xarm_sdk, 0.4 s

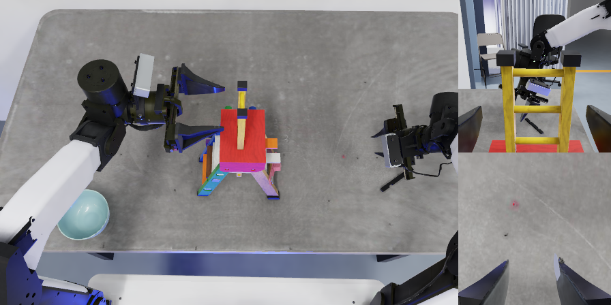R 380 -337 86, 33 34 -88, 91 16 40, 33. L 327 41 328, 0 -100 0, -100 0 2, 77. Camera 13 15 839, 41 1 -91, 2 -100 0
right.set_servo_cartesian([380.1, -336.5, 86.4, 155.8, -14.9, 106.3])
right.set_gripper_position(323)
left.set_servo_cartesian([326.8, 41.0, 327.7, 105.3, -89.0, -15.2])
left.set_gripper_position(740)

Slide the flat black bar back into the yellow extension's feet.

right.set_servo_cartesian([359.2, -413.7, 78.4, 172.2, -0.9, 118.9])
right.set_gripper_position(310)
left.set_servo_cartesian([324.8, 41.5, 333.0, 24.3, -89.8, 65.4])
left.set_gripper_position(746)
